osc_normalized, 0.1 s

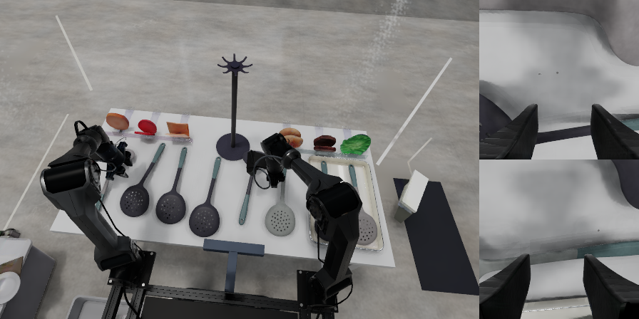R 340 -139 93, 10 -15 -98, 100 1 10, 41. L 308 409 74, 6 -12 -99, 100 -1 6, 41. Camera -133 -40 913, 54 4 -84, 11 -99 3

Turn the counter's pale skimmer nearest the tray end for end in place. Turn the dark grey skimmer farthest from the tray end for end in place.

[0.003, -0.036, -0.015, 0.037, 0.000, -0.274, 0.07, 0.035, -0.048, 0.005, 0.031, -0.003, -0.282, 0.07]
